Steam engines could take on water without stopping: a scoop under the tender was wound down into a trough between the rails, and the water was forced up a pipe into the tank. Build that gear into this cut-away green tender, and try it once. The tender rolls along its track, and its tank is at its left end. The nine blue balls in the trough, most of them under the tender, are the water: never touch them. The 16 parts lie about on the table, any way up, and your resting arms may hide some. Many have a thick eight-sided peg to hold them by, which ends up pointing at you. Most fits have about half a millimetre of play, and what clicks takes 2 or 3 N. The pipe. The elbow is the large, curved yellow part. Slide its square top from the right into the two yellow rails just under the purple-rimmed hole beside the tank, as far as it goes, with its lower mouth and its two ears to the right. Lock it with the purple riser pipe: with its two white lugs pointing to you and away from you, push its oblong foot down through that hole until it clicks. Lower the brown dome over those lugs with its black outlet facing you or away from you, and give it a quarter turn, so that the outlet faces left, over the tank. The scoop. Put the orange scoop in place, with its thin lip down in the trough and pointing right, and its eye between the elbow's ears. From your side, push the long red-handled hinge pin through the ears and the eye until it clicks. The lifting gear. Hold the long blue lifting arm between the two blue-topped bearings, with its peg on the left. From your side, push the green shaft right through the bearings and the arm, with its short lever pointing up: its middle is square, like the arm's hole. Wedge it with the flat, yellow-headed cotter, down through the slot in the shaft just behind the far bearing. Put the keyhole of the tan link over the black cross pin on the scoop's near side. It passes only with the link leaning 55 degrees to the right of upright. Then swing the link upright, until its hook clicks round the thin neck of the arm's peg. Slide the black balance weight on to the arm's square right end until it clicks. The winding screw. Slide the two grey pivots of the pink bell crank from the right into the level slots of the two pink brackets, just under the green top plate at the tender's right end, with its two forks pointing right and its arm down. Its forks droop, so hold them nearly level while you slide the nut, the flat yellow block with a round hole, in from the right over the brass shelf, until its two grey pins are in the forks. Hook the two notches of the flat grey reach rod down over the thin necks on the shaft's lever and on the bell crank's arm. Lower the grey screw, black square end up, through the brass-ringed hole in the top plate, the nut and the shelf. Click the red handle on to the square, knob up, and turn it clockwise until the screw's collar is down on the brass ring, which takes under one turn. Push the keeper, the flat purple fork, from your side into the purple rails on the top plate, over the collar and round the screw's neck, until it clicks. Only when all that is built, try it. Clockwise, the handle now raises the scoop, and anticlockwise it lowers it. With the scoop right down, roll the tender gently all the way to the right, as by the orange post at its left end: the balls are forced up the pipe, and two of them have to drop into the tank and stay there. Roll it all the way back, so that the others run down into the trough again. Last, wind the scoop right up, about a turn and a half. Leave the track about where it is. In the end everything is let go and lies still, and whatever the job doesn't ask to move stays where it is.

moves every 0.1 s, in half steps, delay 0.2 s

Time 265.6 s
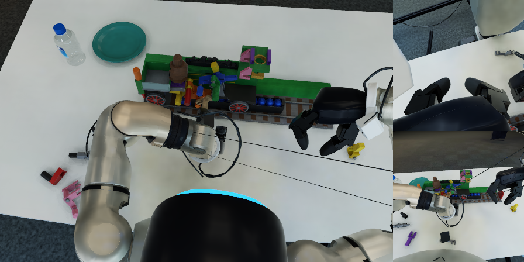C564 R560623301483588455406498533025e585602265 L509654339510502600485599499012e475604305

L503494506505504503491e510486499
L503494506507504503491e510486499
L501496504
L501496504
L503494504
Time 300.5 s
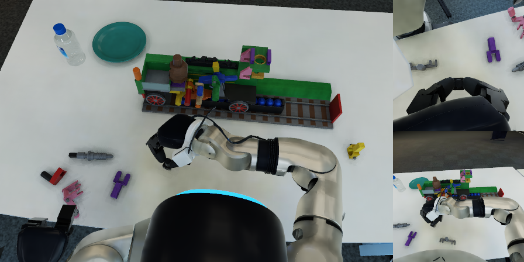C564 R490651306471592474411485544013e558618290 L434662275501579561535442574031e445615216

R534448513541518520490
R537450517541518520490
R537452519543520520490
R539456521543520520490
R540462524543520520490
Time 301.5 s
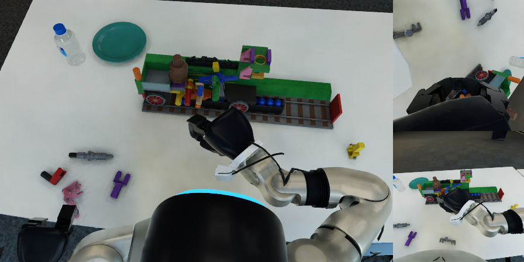C564 R508637315449578536437438547013e576620277 L434662275501579561535442574031e445615216

R545476546545518518490
R547482548543520516490
R550486549543520516490
R548490552543520516490
R548494552543518516490
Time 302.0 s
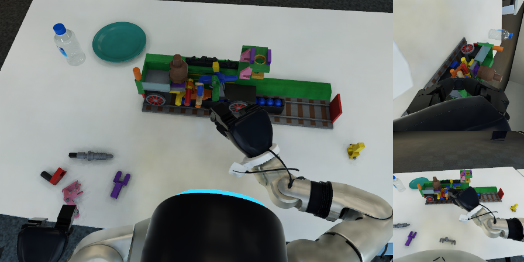C564 R519635325449556565454418534013e578627271 L434662275501579561535442574031e445615216

R543496548538516513490
R541498543532516510490
R536500539528514510490
R534502538526512510490
R532504536522510509490
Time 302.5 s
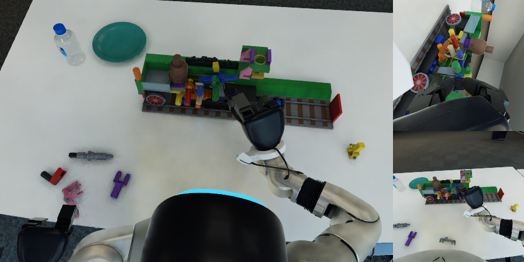C564 R527636335454532583466408517013e574632271 L434662275501579561535442574031e445615216

R531504534519510507490
R529504530517510508490
R524504527515508506490
R517500518511506504490
R514498516508504503490e486512502
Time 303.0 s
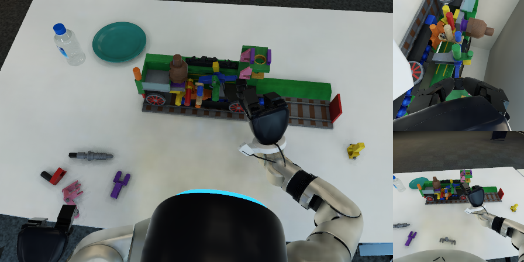C564 R532639342459518589472404507013e569636273 L434662275501579561535442574032e445615216

R512494514508502503490e484512502
R512496514510502501490
R510496513508502501490
R501498510508502501490
R493496509508500501490
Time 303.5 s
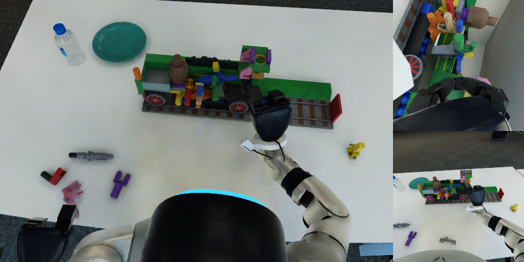C564 R535640345461514591475403504013e566638274 L434662275501579561535442574032e445615216

R489496510506500501490
R493494507
R496492503e494504499
R498488500e498504498
R498490500
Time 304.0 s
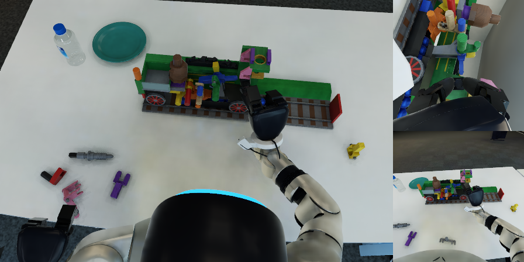C564 R534641346463511592477403502013e563639276 L434662275501579561535442574032e445615216

R498492500
R496494501
R496496501
R498496500
R498496500
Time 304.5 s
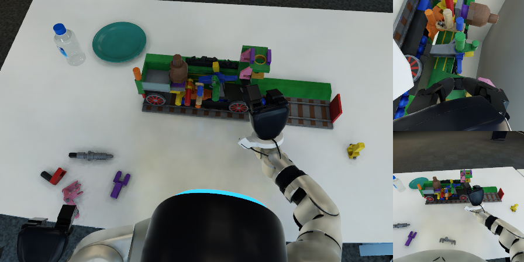C564 R534640346462510592477403501013e562640275 L434662275501579561535442574032e445615216

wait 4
R496500499
R494502499503498504490
R492504499
R494504501
hold
hold
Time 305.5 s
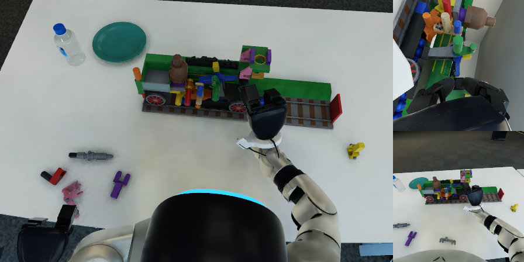C564 R533640346461509592477403499013e561640276 L434662275501579561535442574032e445615216

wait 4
R498502500
R494502501
R492502501
R494502501
R494504501500496500490
R494504501500492500490
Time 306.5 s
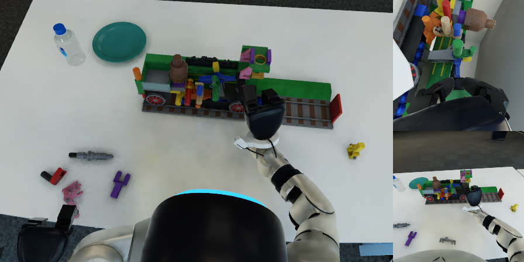C564 R531640346460508591478402500013e560640276 L434662275501579561535442574032e445615216

R490504501500492500490
R486504502e486510498
R484506500e483514496
R486504502
R486504502
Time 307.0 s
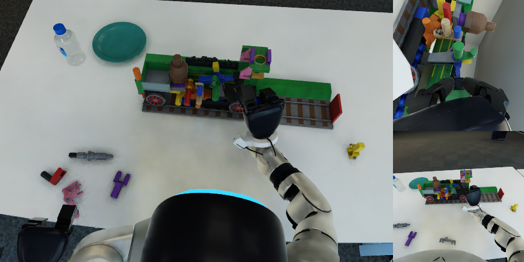C564 R529641347458508590478402498013e559640277 L434662275501579561535442574032e445615216

R484506500
R486504500
R488504500
R488502500
R488502500
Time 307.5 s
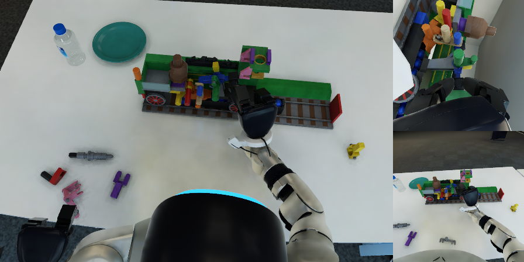C564 R527642347458508590478402499013e556642277 L434662275501579561535442574032e445615216

R488502500
R488504498e487510494
R488502498e487510494
R492502499
R494502499
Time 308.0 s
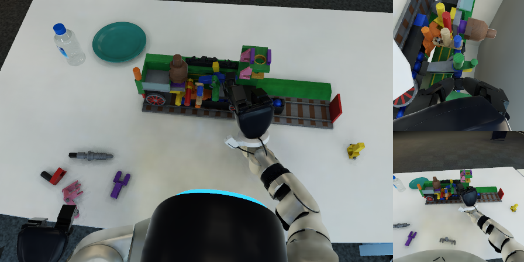C564 R525642348458508590478402498013e555642277 L434662275501579561535442574032e445615216

R496504499
R496504499
R496502499
R495502497
R496502499
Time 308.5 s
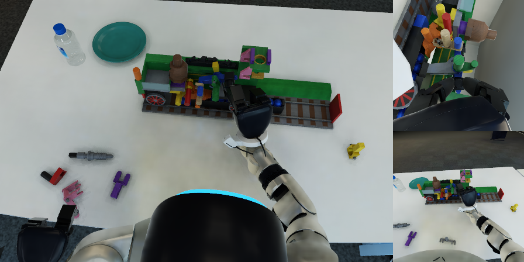C564 R525642348458508590478403498013e554643277 L434662275501579561535442574032e445615216

R496500499
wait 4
R498502498498494500490
R500500498498490500490
R496502499498492500490
R494502501
hold
hold
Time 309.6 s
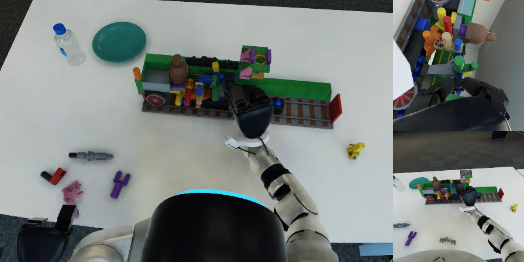C564 R525642347454509589477403498013e554642277 L434662275501579561535442574032e445615216

hold
hold
R494500501
R492500501
R492500501
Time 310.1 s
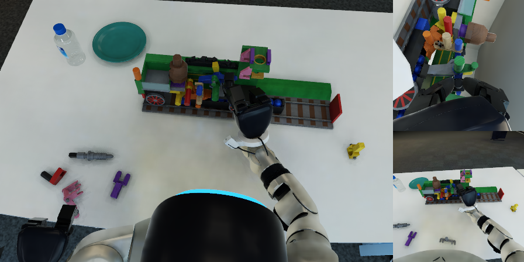C564 R524642347454509589478403498013e554642277 L434662275501579561535442574032e445615216

R492500501
R492500501
R490500501
R490500501
R490500501
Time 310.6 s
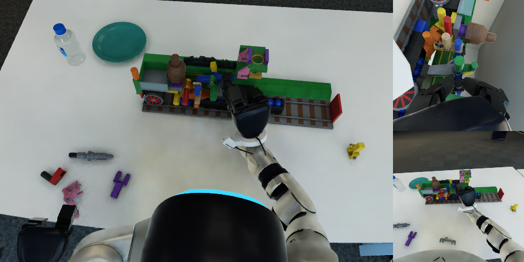C564 R523642348455509589478402498013e553642277 L434662275501579561535442574032e445615216

R500500500
hold
hold
hold
hold
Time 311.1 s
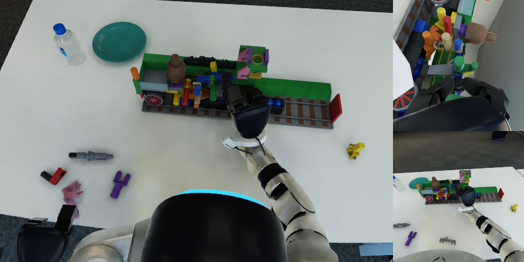C564 R523642348455508589478403498013e553642277 L434662275501579561535442574032e445615216

hold
R502498500
R502498500500502500517
R500498500500502500517
R502500500500502500514
R506500501502504500509
R510500503502504500507
R510500503502504500506
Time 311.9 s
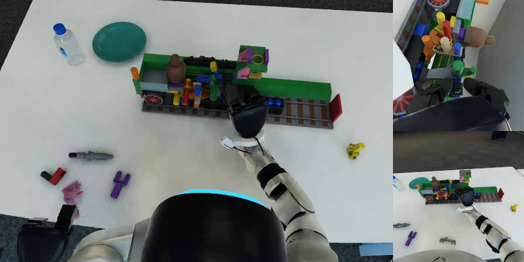C564 R522642347453510588478402499019e553642278 L434662275501579561535442574032e445615216

R506498501502502500506
R504498501502502500506
R514498482500502500505 L500518512
R523496462500502500505 L498534525
R534498457491508495505 L498542527
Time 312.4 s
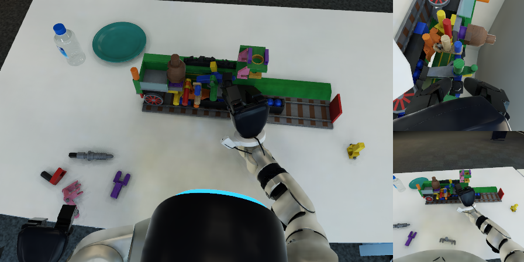C564 R523643347455509589478403499020e555643275 L434662276501579562535442573032e445616216

R539498462482516488505 L499540520
R547500473478524485508 L499526510498500500466
R546502481475526483508 L498514502498500500466
R549504487473528482509 L500506498498500500479
R551508489473528482508 L502502502500500500490
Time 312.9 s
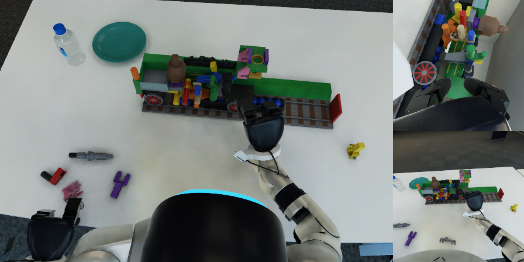C564 R533645339468526591469406516022e565645265 L434669280501579562535442574013e444622219

R553510486473528482510e518500469 L502502502500500500490
R553512486471528482509e516498473 L502502502500500500490
R555510486473530480510
R557508488473530480509
R555512486471530480508
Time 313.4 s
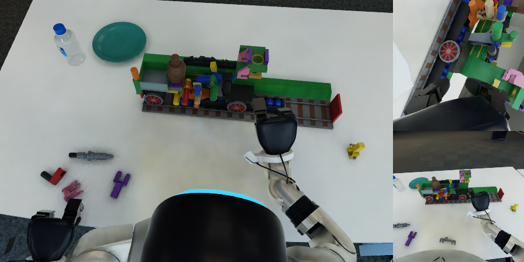C564 R545648337492550586462419544027e570644259 L434669280501579562534442574013e444622219

R554516484471530480507
R552514484473530480506
R555512486472528478505 Le508508497
R555510486472528478505 Le508508497
R555512486472530478505
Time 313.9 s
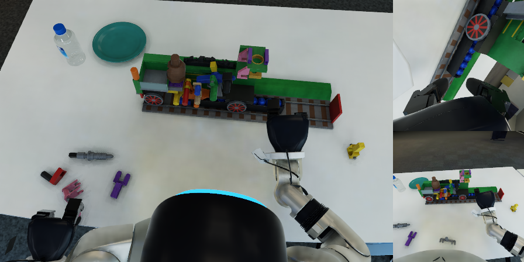C564 R557652334520568571463438569030e574641259 L434669280501578562534441573013e444622219

R555512486473530480505
R557512486472530478505
R560514485471530478505
R560514485471530478505
R560514485471530478505
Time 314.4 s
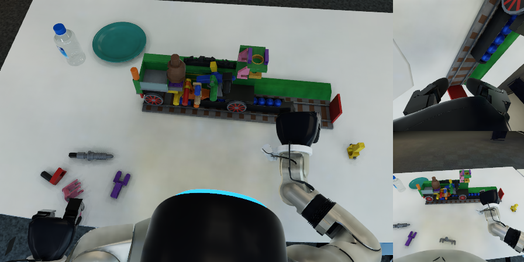C564 R568656331544576547471462588030e577637261 L434669280501579562535442574012e445623219

R559514485471530478505
R541508490482520484505
R539506490484518484505
R539504490484518484505
R541504492484518484505
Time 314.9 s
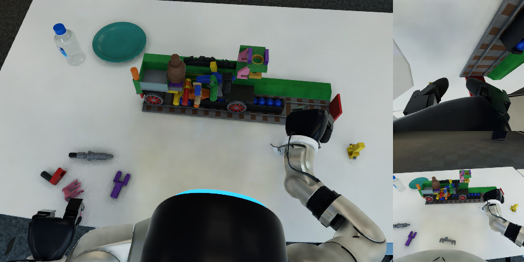C564 R578659328560577524484483597030e577634263 L434669280501579562535442574012e445623219

R529502494488514490505
R525502494491512491505
R524500497493510491505
R524500497493510491505
R522500497493510491505
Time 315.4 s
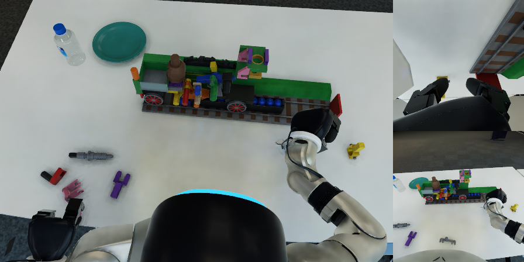C564 R583661327567574510492494599030e577633265 L434669280501579562535442574012e445623219

R522498497491510491505
R522498497491510491505
R518498497495508493505
R512498498497506496505
R508496501500502498505
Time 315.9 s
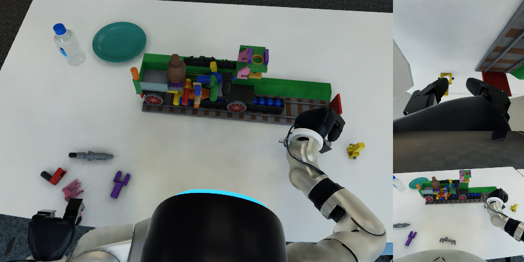C564 R587662326571571501498500600030e577633266 L434669280501579562535442574012e445623219

R506494501502502498505
R506494501502502498505
R506494501502502498505
R506494501502502498505
R504496501502502498505
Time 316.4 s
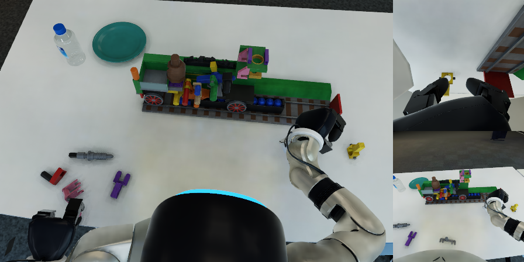C564 R587662326571570500498501600030e577633266 L434669280501579562535442574012e445623219

R504496499502502500505
R502498500500500500505
R500498500500500500505
R498500500500500500505
R500500500500500500505
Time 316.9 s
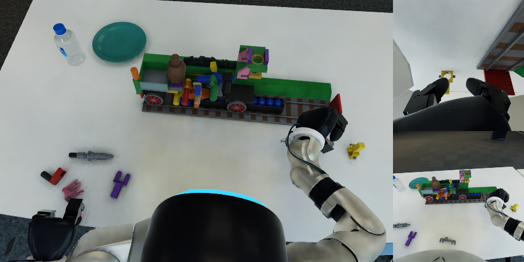C564 R588661326572570500499500600030e577632266 L434669280501579562535442574012e445622219

R498500500500500500505 L500482502
R498500500500500500505 L502464502
R500500500500500500505 L517440522504502497490
R498500500500500500505 L533422546509504493490
R498500500500500500505 L555416569511508490490
R500500500500500500505 L570416581510510488491
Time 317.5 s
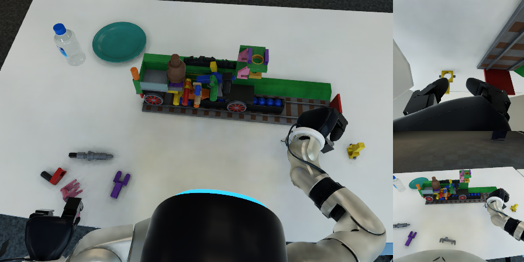C564 R588661326572570500500500600030e577632266 L436662282502580559534444575012e445620217

R500502500500500500505 L570426575511512490491
R500502500500500500505 L564436563511512492491
R500502500500500500505 L559446556509510493491
R502502500500500500505 L544460538507506495491
R502500500500500500505 L546462536507508495491
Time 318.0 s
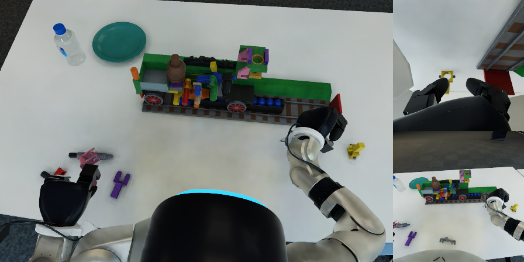C564 R587661326572570500500500600030e577632266 L449649296510578562536439570012e444621219

R500500500500500500505 L552460541507510495491
R500502498500500500505 L564452549509514495491
R500502498500500500505 L549464533505510495491
R500502498500500500505 L549464529506510497491
R500502498498500500505 L558460534508512497491
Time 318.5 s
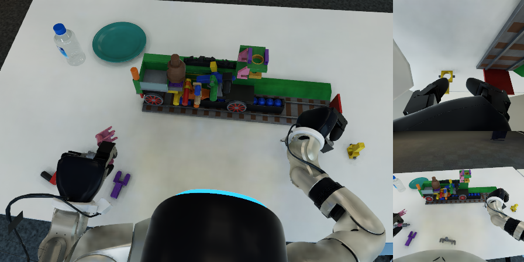C564 R587661326572570500499500600030e577632266 L459642305516575564538436566012e442628225

R500502500498500500505 L569452543510514499491e501556561
R500502500498500500505 L550466527508510499491e506542544
R500502500500500500505 L550466523508512501491
R500500500500500500505 L559464528508514501491
R500500500500500500505 L572452536512516500491
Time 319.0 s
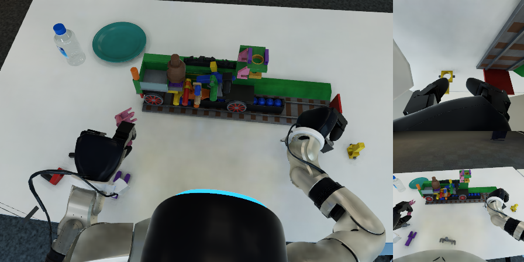C564 R587661326572570500499500600030e577633266 L469637312522574563541434563012e442637236

R500500500500500500505 L552466521508512501491
R500500500500500500505 L551470519508512501491
R500500500500500500505 L562464521510514503491e530530568
R500500500500500500505 L575456529514516502491e539532587
R502500500500500500505 L553472519511512504491
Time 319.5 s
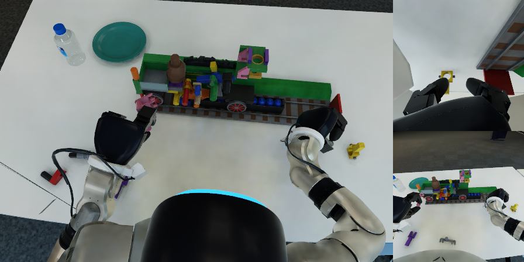C564 R587661326572570500499500600030e577633266 L481629319528571565546431555012e444643250

R500500500500500500505 L555476516511514506491
R500500500500500500505 L565472519515516504491
R502500500500500500505 L580464523517518504491
R502500500500500500505 L559474514513514504491
R500500500500500500505 L562478509515514508491
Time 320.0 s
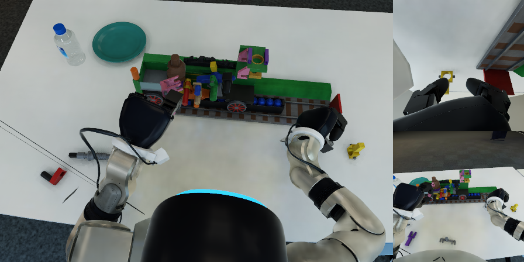C564 R587661326572570500499500600030e577633266 L494624325533567567553429546012e451647265

R500500498500500500505 L572478508520518509491
R502500498500500500505 L588472509524522509491
R500500500500500500505 L563478505519516505491
R498500500500500500505 L566486498521516507491
R498500500500500502505 L576490497528520510491
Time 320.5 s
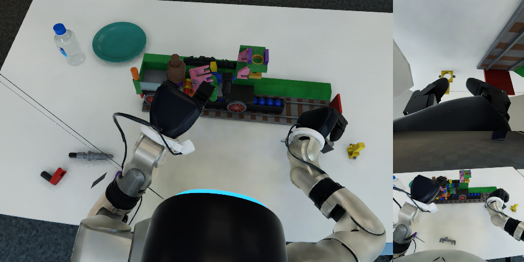C564 R588661326572569500499500600030e577633266 L508622328536563568561429534012e458647274

R498500500500500500505 L578488495530522510491
R498500500500500500505 L577500489530522512491
R500500500500500500505 L580510482534522511491
R500500500500500500505 L562502483527518508491
R500498502500500500505 L556510482527516508491
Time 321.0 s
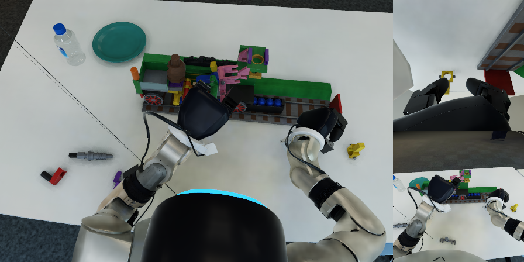C564 R588661326572570500499500600030e577633266 L521625328539556573570430516012e463647277

R500498500500500500505 L554514480529516508491
R500500500500500500505 L546510481525514504491
R500500502500500500505 L534510483523512503491
R500498502500500500505 L530508484520512501491e496492515
R500500500500500500505 L528510484520510501491e495490519
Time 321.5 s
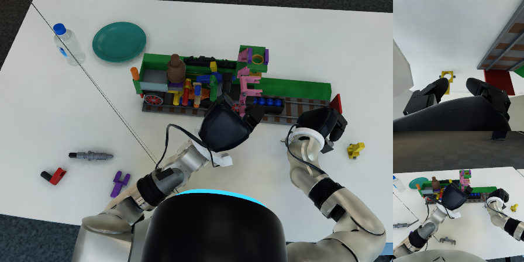C564 R587661326572570500499500600030e577633266 L529632326541549577575434502012e466647277

R500498500500500500505 L526504484518510499491
R500498500500500500505 L524500484514508498491
R500498500500500500505 L519488489514508498491
R500498500500500500505 L518484495512508496491e500488524
R500500500500500500505 L514482502510506497491e498484529
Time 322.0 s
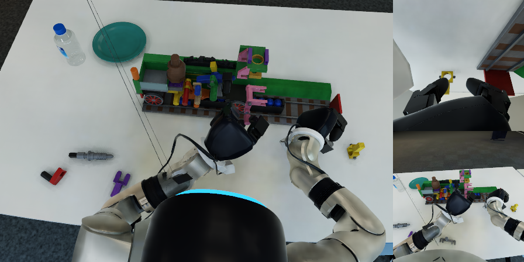C564 R587661326572570500499501600030e577633266 L532638324541546579578437496012e465647278

R500500500500500500505 L515484506507506495491
R502500500500500500505 L515486506507506495491
R500500500500500500505 L515484506509506495491
R500500500500500500505 L514478502509506495491
R500500502500500500505 L514476498507506495491e503488520
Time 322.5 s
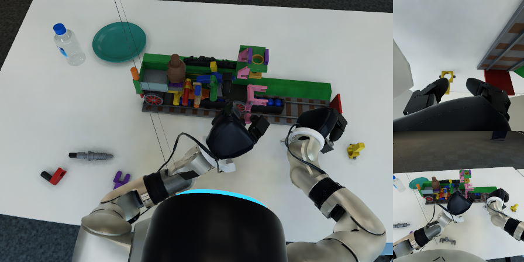C564 R588661326572570500499501600030e577632266 L533640326541545579578438495012e465645280

R500500502500500500505 L512472496507506495491e501488518
R500500500500500500505 L511474494507506495491
R500500500500500500505 L511476494507506495491
R500500500500500500505 L511476494507506495491
R500500500500500500505 L509480495505506495491
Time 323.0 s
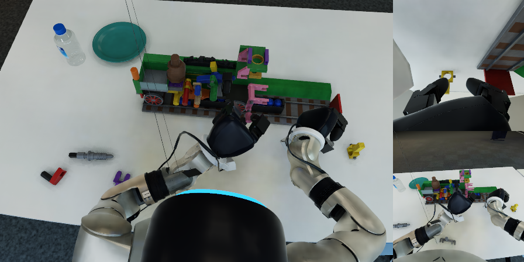C564 R588661326572570500499501600030e577632266 L534639327542544579578438494012e465644281

R500500500500500500505 L505486495503504495491
R500500500500500500505 L504490497
R500500500500500500505 L502496500
R500500500500500500505
R500500500500500500505
